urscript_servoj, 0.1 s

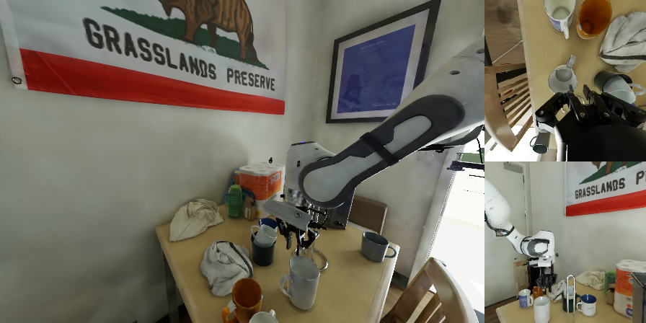R joints 17 19 -7 -118 2 136 93, 578 104 164, -2 0 -100, 100 8 -2, 31. Camera 344 507 544, 77 -60 -21, -61 -79 1
servoj([0.2910, 0.3385, -0.1173, -2.0564, 0.0345, 2.3678, 1.6243])
rq_move(164)

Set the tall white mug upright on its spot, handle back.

servoj([0.2925, 0.3460, -0.1178, -2.0510, 0.0329, 2.3700, 1.6264])
rq_move(165)
